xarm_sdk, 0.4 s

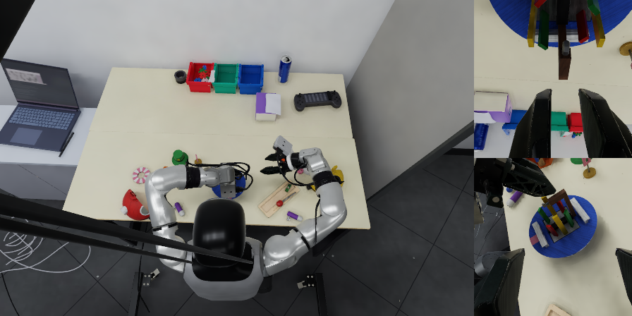R 320 -121 192, 9 85 -51, 88 -31 -36, 64. L 322 16 147, 51 4 -86, -8 100 -1, 20. Camera -110 -47 1058, 47 3 -88, 2 -100 -2
right.set_servo_cartesian([320.2, -121.3, 192.5, -145.0, -51.5, 41.8])
right.set_gripper_position(652)
left.set_servo_cartesian([321.7, 15.9, 147.3, -179.6, 30.6, -175.2])
left.set_gripper_position(198)

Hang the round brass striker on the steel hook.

right.set_servo_cartesian([320.1, -121.6, 192.2, -145.1, -51.4, 41.8])
right.set_gripper_position(648)
left.set_servo_cartesian([320.7, 14.9, 149.3, -179.4, 30.1, -174.6])
left.set_gripper_position(200)
